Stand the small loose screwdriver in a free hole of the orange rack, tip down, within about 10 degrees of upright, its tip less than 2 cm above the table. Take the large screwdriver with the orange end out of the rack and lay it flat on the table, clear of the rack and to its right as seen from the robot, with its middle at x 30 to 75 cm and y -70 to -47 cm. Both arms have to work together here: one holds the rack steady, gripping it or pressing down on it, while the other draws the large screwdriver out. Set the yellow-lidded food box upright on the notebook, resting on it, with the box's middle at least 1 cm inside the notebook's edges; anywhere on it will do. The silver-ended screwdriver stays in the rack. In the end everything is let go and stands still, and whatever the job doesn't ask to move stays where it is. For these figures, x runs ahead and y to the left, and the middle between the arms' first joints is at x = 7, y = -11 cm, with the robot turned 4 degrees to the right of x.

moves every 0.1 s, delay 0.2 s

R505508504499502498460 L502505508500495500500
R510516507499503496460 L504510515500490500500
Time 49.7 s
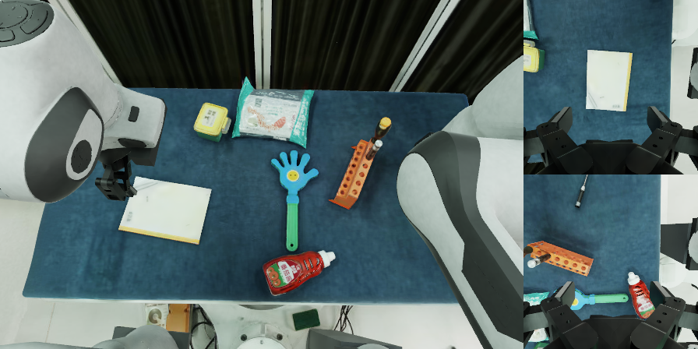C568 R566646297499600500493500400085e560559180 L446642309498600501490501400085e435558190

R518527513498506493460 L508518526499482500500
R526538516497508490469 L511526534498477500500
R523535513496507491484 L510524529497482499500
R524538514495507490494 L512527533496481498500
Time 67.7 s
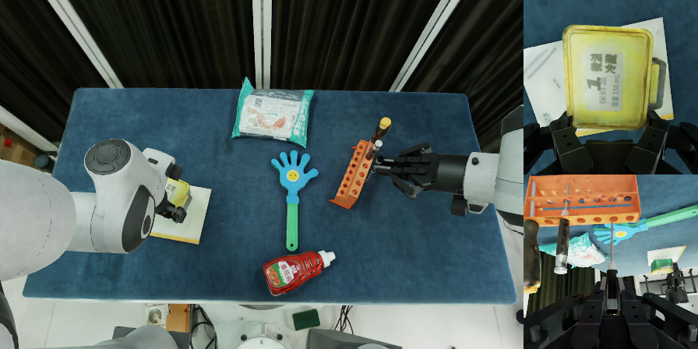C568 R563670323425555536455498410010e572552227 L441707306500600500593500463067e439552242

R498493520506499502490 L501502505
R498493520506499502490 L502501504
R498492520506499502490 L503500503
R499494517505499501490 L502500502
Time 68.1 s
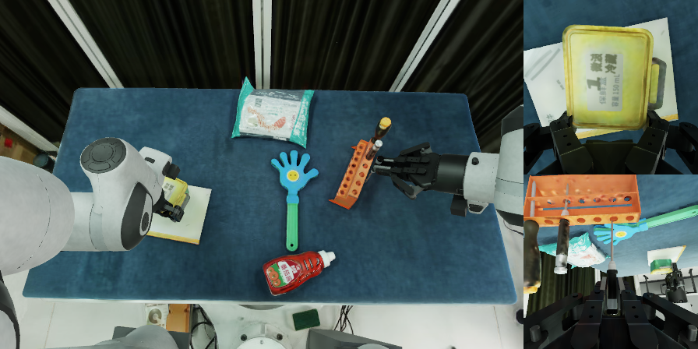C568 R563670324424554537455498411010e572552228 L440708307501600500593499463067e439552243

R499497512503499501490 L502499502
R499498508 L502499502
R499498506 L502499502
R499498506 L502499502
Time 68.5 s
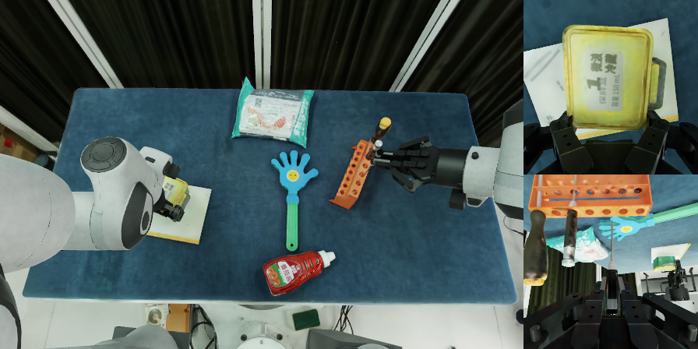C568 R563669327424553538456500410010e572552229 L440708307501600500593499463067e439552244

R500497506 L502499502
R500498505 L502499501
R500498504 L502500500
R500498504
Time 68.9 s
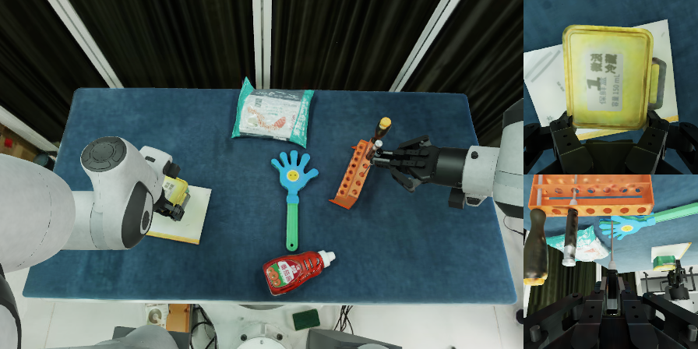C568 R563669327423552538456501410010e572552230 L440707308501600500593499462067e439552244

R500498503
R500498503
R500498503
R500498503
R500498503
R500499503
R500499502
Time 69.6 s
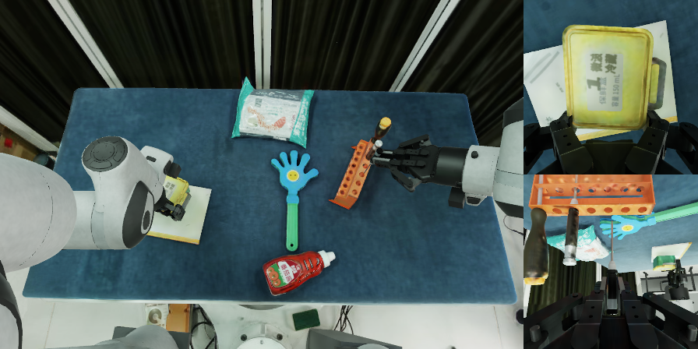C568 R563668328423552538456501410010e572552230 L440708308501600500593499462067e439552244

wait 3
R500502501 L500501500
R500505502
R501509502 L500503500
R501513502 L500504500
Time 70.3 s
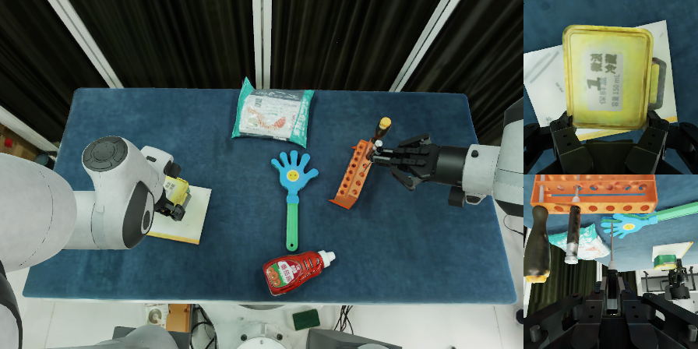C568 R563668328423551538456502410010e572552231 L440708308501600500593499462067e439552244

R500517501 L500505501
R500520501 L500505502
R500524501 L500506502
R500528501 L500506503
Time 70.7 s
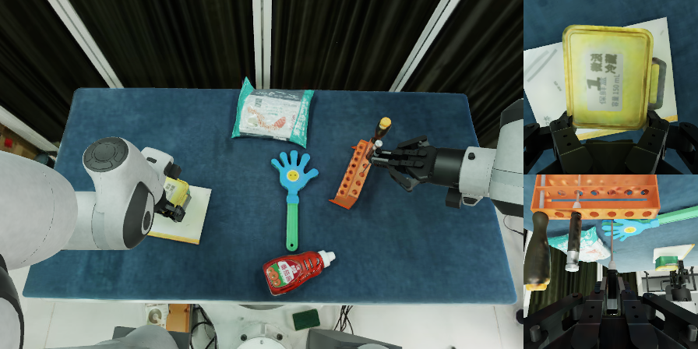C568 R563672328423551539456502410010e572553235 L440709307501600499593498462067e439553245

R500530501 L500506503
R499530501 L500506503
R499523501 L500504503
R499519501 L500503503
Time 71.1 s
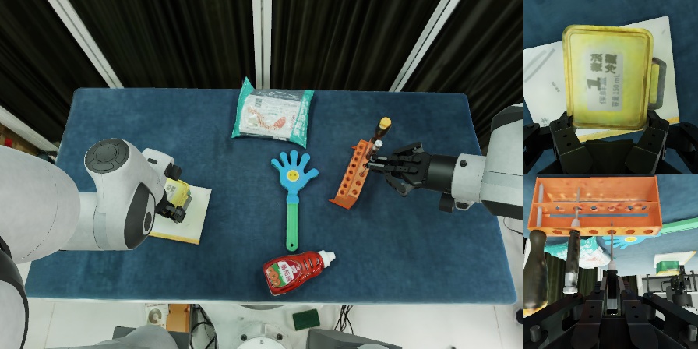C568 R563680328423551539456502410010e571555242 L440710307501600499593498463067e438553247

R498515502 L500503503
R498512502 L500502503
R498511501 L500502502
R498509501 L500502502
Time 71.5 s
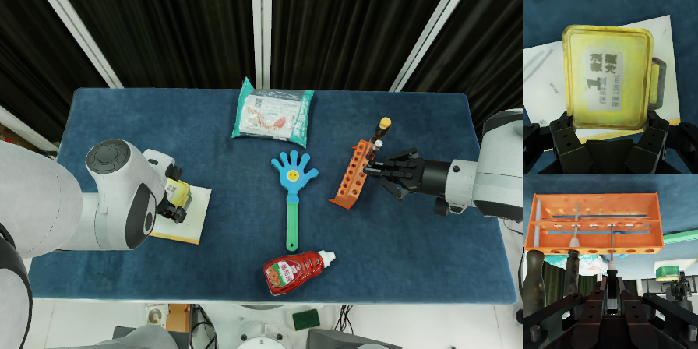C568 R564686328423551539456502410010e571558248 L440711307502600499593498463067e438554248

R498509501 L499502502
R498509501 L499502502
R498509501 L499502503
R498507501 L499502503
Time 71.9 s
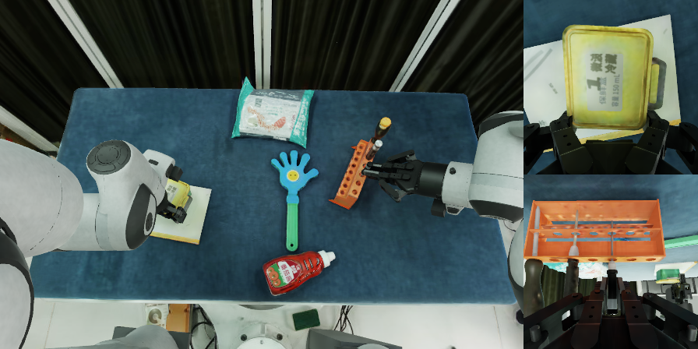C568 R563688328423551539456502410010e571559251 L440712307502600499593498463067e438554249

R498505500 L500501503
R498502500 L500501503
L499500502
L499500502
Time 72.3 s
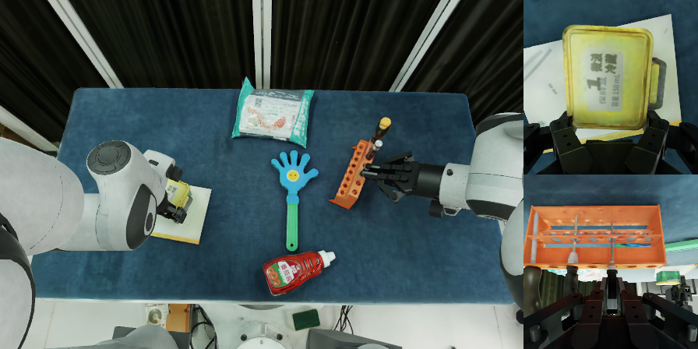C568 R563690328423552538456502410010e571560252 L440712307502600499593498463067e438554250

L499500502
L499500502
L499500502
hold
hold
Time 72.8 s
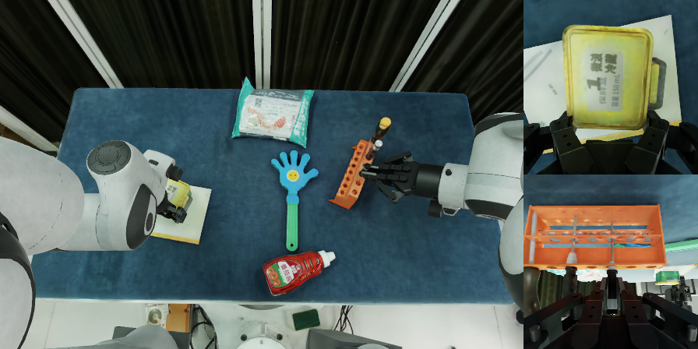C568 R563690329423551538457502410010e571560253 L440712307502600499593498462067e438554250

R502499500
hold
hold
hold
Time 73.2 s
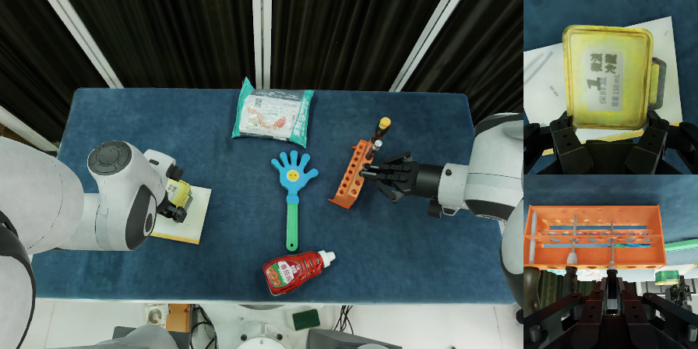C568 R563690329423551538456501410010e571560253 L440712308501600500592499462067e438554250

hold
hold
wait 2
R500499500500500499530 L501500500500500500518
R500499500500500499530 L501500500500500500518
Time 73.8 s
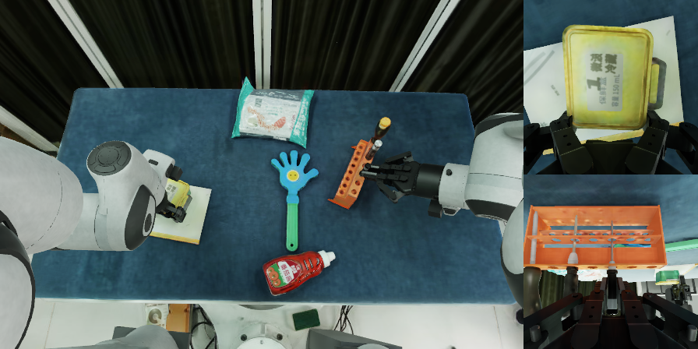C568 R563690329423551538456502410010e571560253 L440712308501600500593499462067e438554250

R500499500500500499530 L501500500500500500518
R500500500500500499518 L501500500500501500512
R500500499500500499506
hold
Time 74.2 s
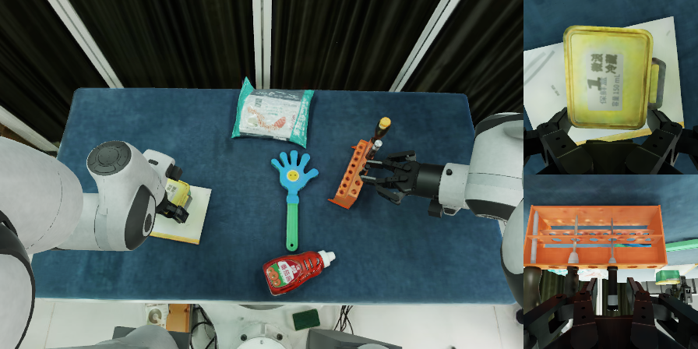C568 R563690329423551538456502410040e571560253 L440712308501600500593499463085e438554250

hold
hold
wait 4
R501498498 L499485497
R504498496 L498471494
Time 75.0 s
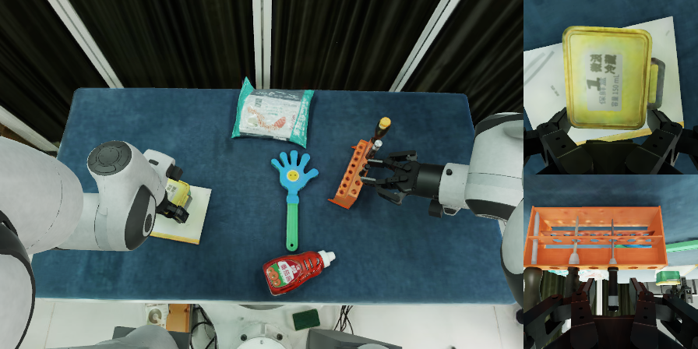C568 R563691329423552538456502410040e571560253 L440712308501600500593499462085e438554249

R504497496 L498469494
R507496495 L502457492500500500489
R510496493 L508449490500500500489
R513495491 L513444487500500500490
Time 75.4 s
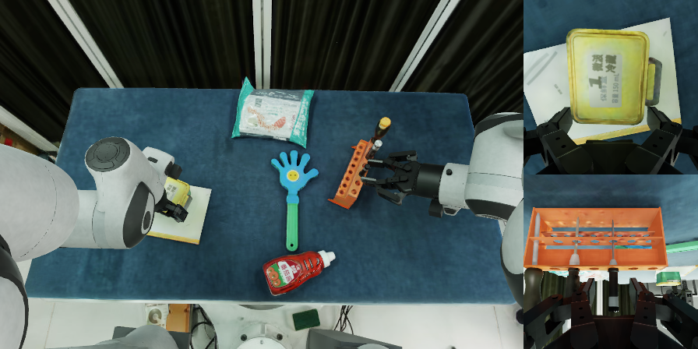C568 R564691329424552538456502410040e571560253 L440709308501600499592499462084e438553245

R512495491 L512454487
R514492489500497501500 L523464489
R515489487500495502500 L533474491
R517485486500495502500 L544481493
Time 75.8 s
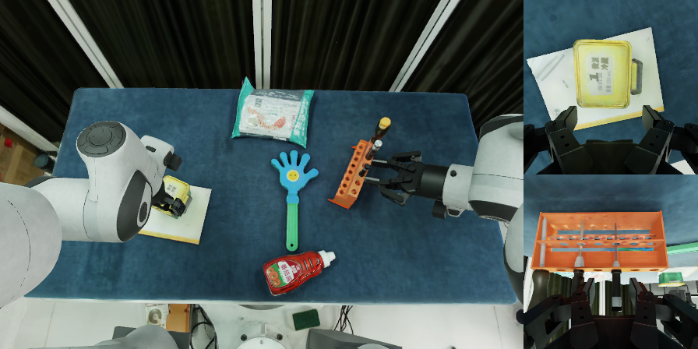C568 R567691328425552540455502411040e572560252 L443695308500600500592500460074e440550228

R515486488500496502500 L539486494
R515484491500494503507 L540488497
R514483494500493504507 L541488500499498498500
R516482496500491504505 L546487502
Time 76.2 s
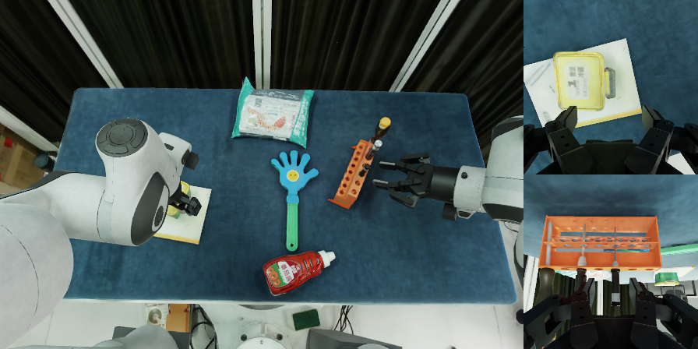C568 R571689326423552538457503410041e574559251 L454692307499600501591501459074e442550222

R515486497499493503500 L539489501
R513489501498492503500 L541490502498499499500
R511492505497491504500 L543492502497498499500
R510494508496490504500 L548493503497498499500
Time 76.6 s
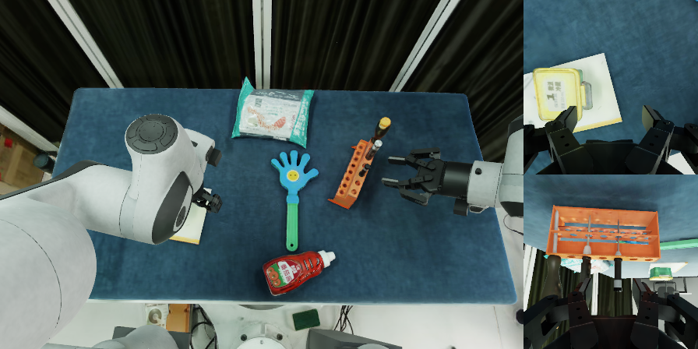C568 R574684327421549536461505408047e575559251 L464689308500600502591501459074e443551222

R510499507496491503500 L542495502496498499500
R511503508495491503500 L544496502496498499500
R511504509495490504500 L545497503496498499500
R511503510495489504500 L548496503496498499500
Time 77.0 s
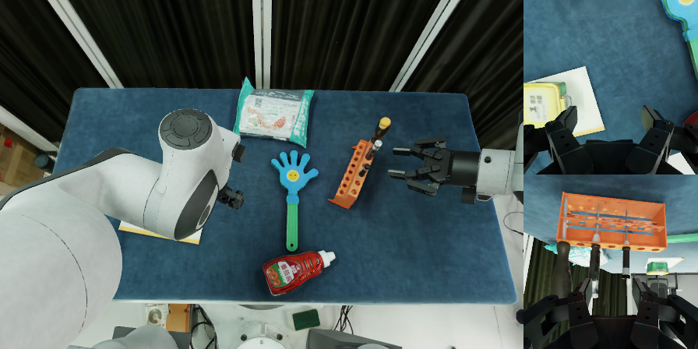C568 R576679331417547532467506406047e576561253 L478687310500600503591502458074e445551224

R511504508495490503500 L540497502496498499500
R511503509495490503500 L541497502496499499500
R510502509495490503500 L542497503496499500500
R511500510495489504500 L546497503497499500500
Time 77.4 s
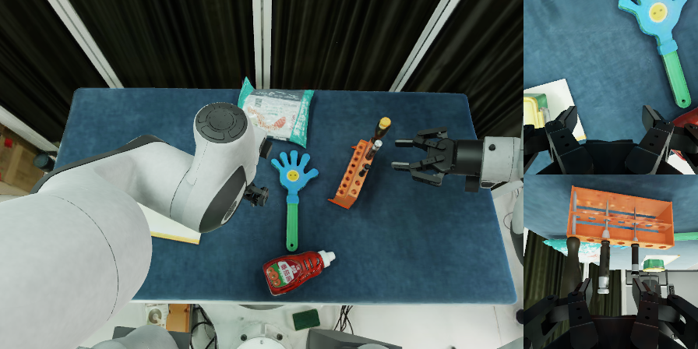C568 R577678335414544526473506404047e577564258 L490686311501600502591500458074e447551228

R510502507495490503500 L539497503497499501500
R511502508495490503500 L541498503497499501500
R512502508495490503500 L541498503497499501500
R512501509495489503500 L545498504497499501500
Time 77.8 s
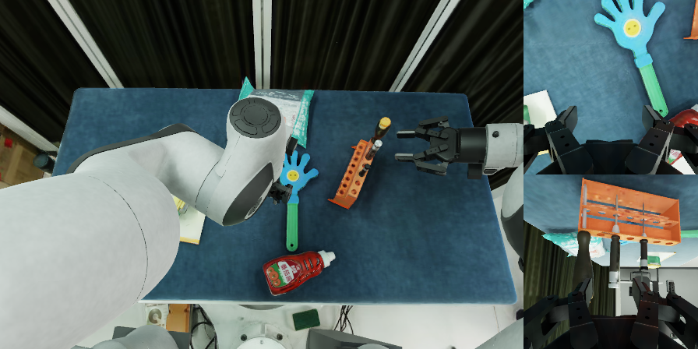C568 R579676340412542521480506402047e579568263 L503685312502600502591499458074e449552234

R512502506495490503500 L538498503497499501500
R512502507495490503500 L540499503497499501500
R512502508495489503500 L541499503497499502500
R513502509495488503500 L545499503497499502500
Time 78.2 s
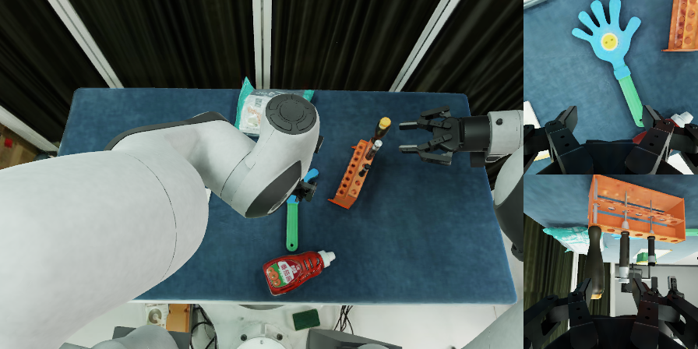C568 R581674344410540516486507401047e581572267 L515684313502600502590499457074e451553240

R512503507495490502500 L539499503497499502500
R511504507495490502500 L541499503497499501500
R510504505495490502500 L542499504497499502500
R509503505495490502500 L545498505
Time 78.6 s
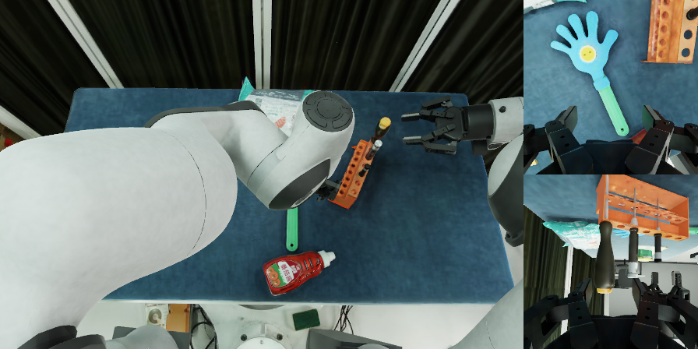C568 R582673348408537510492507401047e583576271 L527685314502600501590499457074e455555247

R508504503494491502500 L539497504
R505505501494492501500 L541498504498500501500
R502507499494492501500 L541499505
R500508497494493501500 L541499505
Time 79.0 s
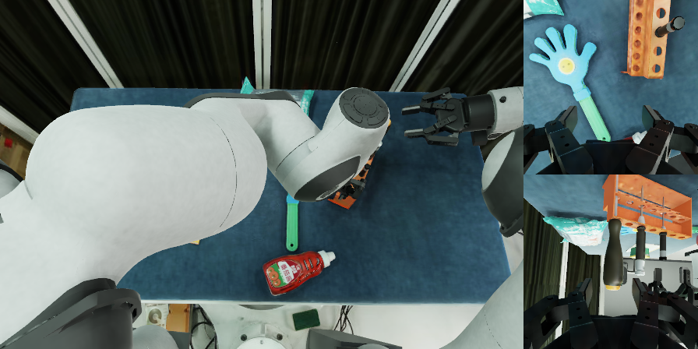C568 R583672352407535505497508400047e585580274 L539685315502600501590498456074e458559254

R500508496494494500500 L537499505
R501508494494495500500 L528505505498499502500
R502507493495495500500 L519509506499499502500
R502507492495495500500 L512511506499499503500
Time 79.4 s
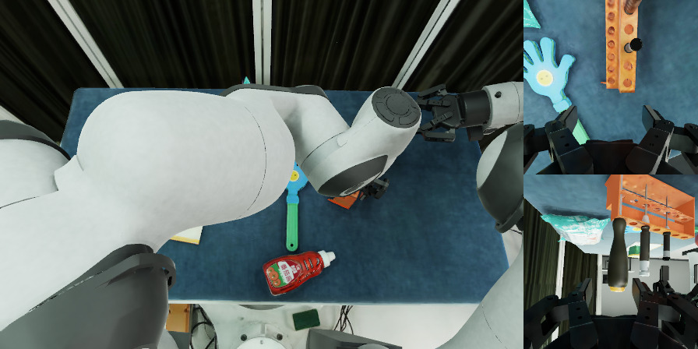C568 R581672353406535503500508400047e585582276 L549686315503600500590498456074e462562260

R502507492495496500500 L508510505499498503500
R502507492495496500500 L508507504
R503507492495496499500 L506502504
R502507492495496499500 L504501504
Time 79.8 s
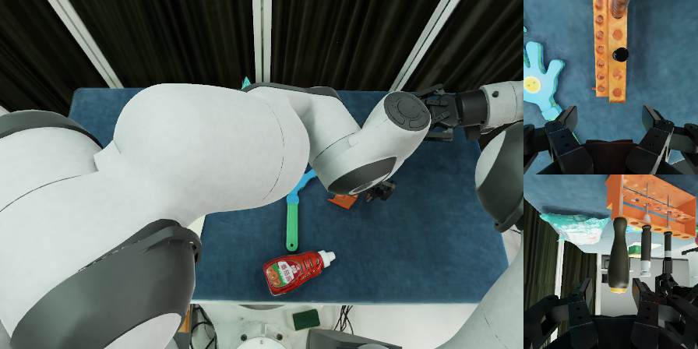C568 R580672353406534502501508400047e585582276 L553691316502600499590498456074e466566264

R502508492495496499500 L502501504
R501508491495496499500 L501502504
R501508491495496499500 L502502504
R501508491495496499500 L502500504
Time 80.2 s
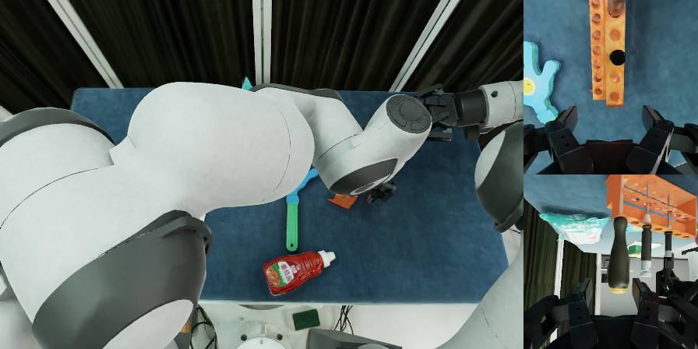C568 R580672353406534502501508400047e585582276 L554693316501600499590498456074e467567266

R502508491495496499500 L503498504
R503509491495496499500 L503496505
R503507493495497499500 L504494505
R503505494496498500500 L504494505
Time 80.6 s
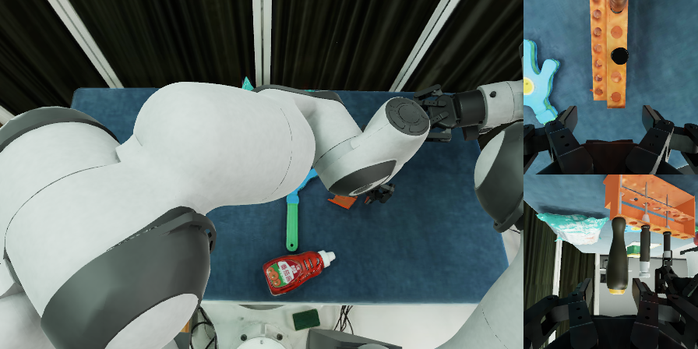C568 R579673353406535500502507400047e585582276 L554695315500600498590499456074e468568266

R503504495496498500500 L503494505
R503503495496498500500 L503495504
R503503495496498500500 L503495504
R503503495496498500500 L503495504
R503503495496498500500 L503495504
R503503495496498500500 L503495504
R503503496497498500500 L502495504
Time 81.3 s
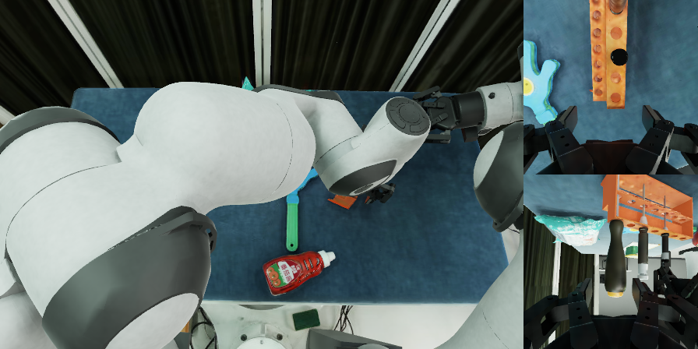C568 R579674352406535500502505400047e585582276 L554694316500600499590499456074e468568266

R503502498 L501496503
R503501500 L500498501
R503500500
R502500500 L498499499
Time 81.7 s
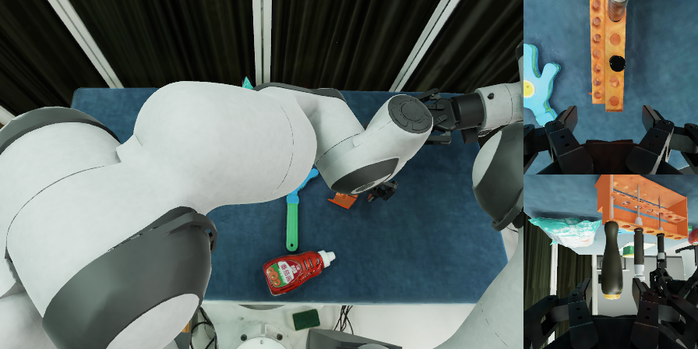C568 R579675351406535498503503400047e585583277 L555693317501600500590499457074e468568266

R502499499 L498499499
R502499499 L498499499
R502499499 L498499499
R502499499 L498499499
R502499499 L498499499
R502499499 L498499499
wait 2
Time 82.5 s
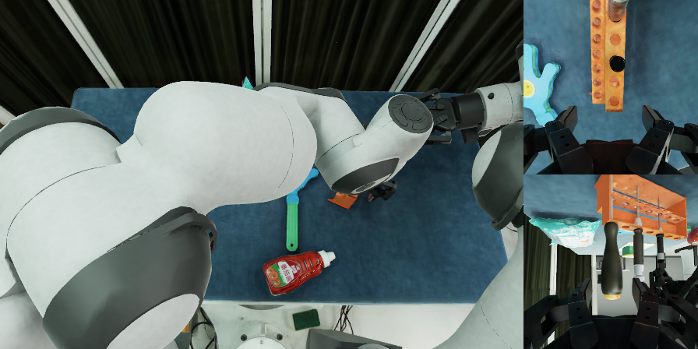C568 R580674351406535497504503400047e585583277 L555693317501600499590499457074e468568266

hold
hold
hold
R497502500 L499506501500501500500
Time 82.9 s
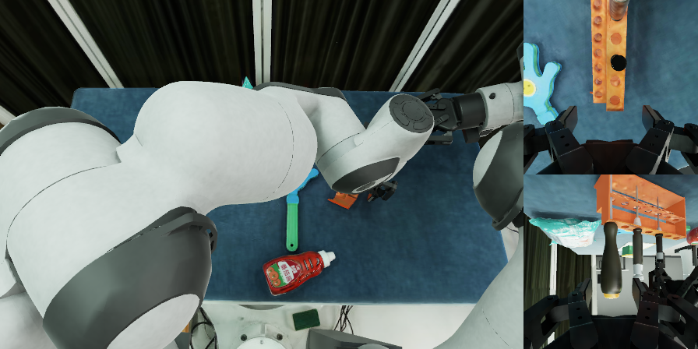C568 R580674351406534497504503400047e585583277 L555693317500600499590499457074e468568267

R494503500 L498513502
R489504500 L498523502
R485506500 L499532502
R481507500 L502536501
R479508499 L504536501
R479509499501501499500 L505530501500501497500
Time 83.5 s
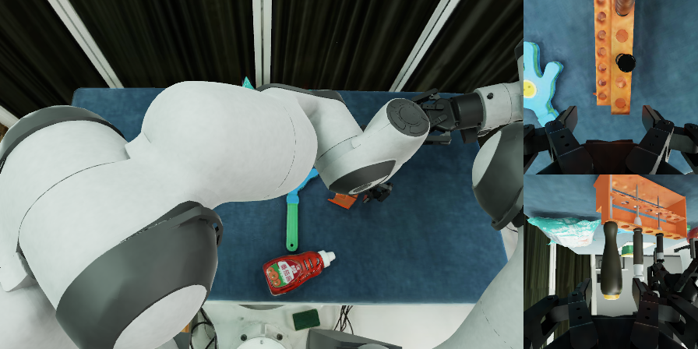C568 R578675351406534496505503400047e585584277 L553699317498600499590501456074e469570268

R479509500 L506523502501501497500
R480508500502502498500 L506514503501500497500
R481506500503502499500 L506507504
R483504500503503499500 L505502504
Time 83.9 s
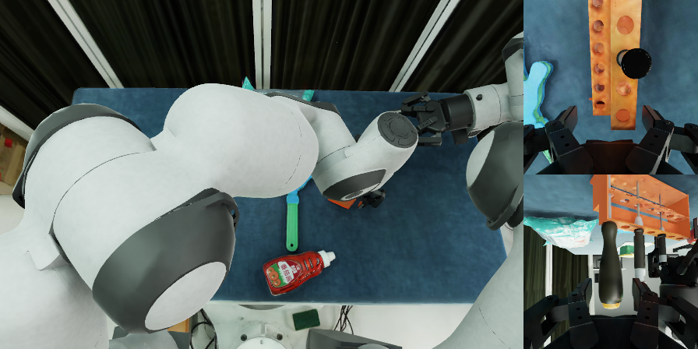C568 R574677351406534495506501400047e584584278 L553707316498600498590501456074e471573271

R485502500503503499500 L505501504
R488501500503503499500 L504501503501500498460
R490499500504503499500 L504502502501500498460
R492498501504504499500 L504502502501500498460
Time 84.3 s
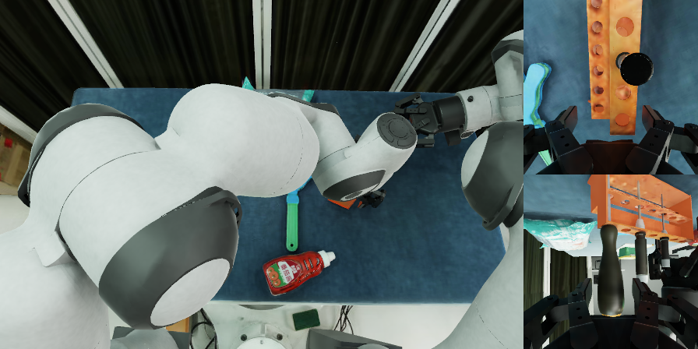C568 R571679350406534494507501400047e583584278 L553707317499600499590501456073e472574272

R492497501504504500500 L503502502501500498460
R492497501504504500500 L503502502501500498460
R492497501504503500500 L503502502501500498460
R492496501504503500500 L503502502501500498460
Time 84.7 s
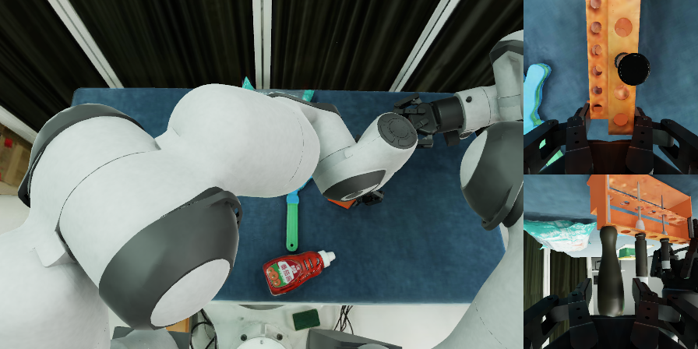C568 R571679350406535494507500400047e582584278 L553707317499600499590501456042e472574272

R492496501504503500500 L503502502
R492496501504503500500 L503502502
R492496501504503500500 L503502502
R492496501504503500500 L502502501
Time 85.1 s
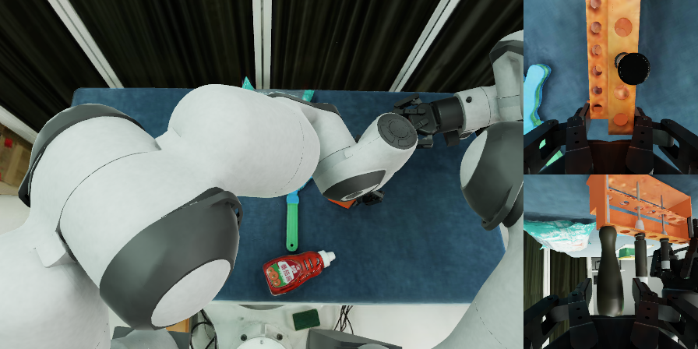C568 R571679350406535494507500400047e582583278 L554707317499600499590500456042e472574272

R492496501503503500500 L501502500
R493496500502503500500 L500502499
R496498500502503500460 L500502499
R498499500501502501460 L500502499
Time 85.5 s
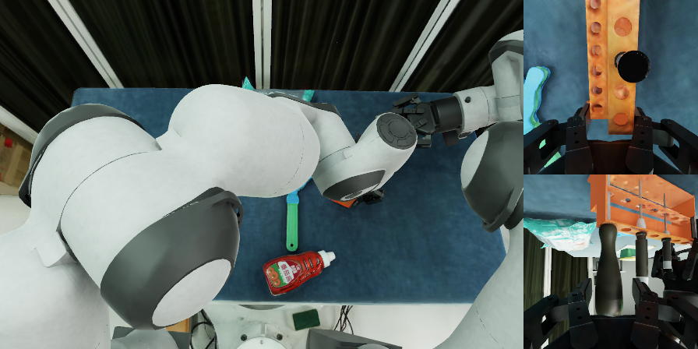C568 R570679351407535495506503400047e582582277 L554707317500600500590500456042e472574272

R499500501501502501460 L500502499
R499501500501502501471 L500502499
R499501501501502501472 L500502499
R500501501500502501472 L500502499
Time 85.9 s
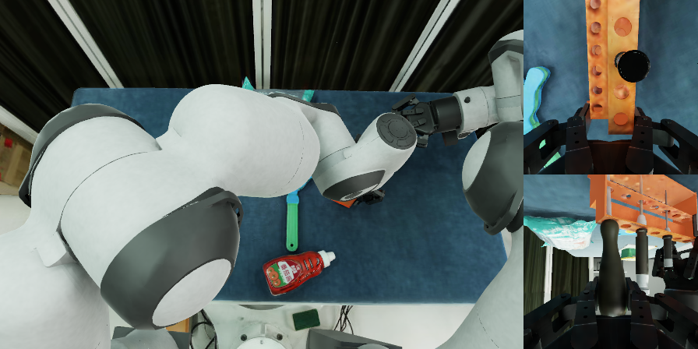C568 R569678350407536496505503400028e581581277 L554707317500600500590500456042e472574272

L500502499
L500502499
L500502499
L500502499
R499491500 L500502499
R499481499 L500502499
R498466499 L500502499
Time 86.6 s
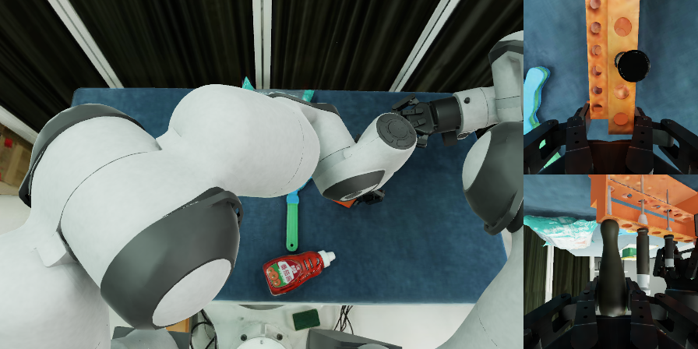C568 R569678351406535497504504400028e581580276 L554707317500600500590500456042e472574272

R497453499 L499502499
R497458498 L499502499
R496457496 L499502498
R496461495 L498502498
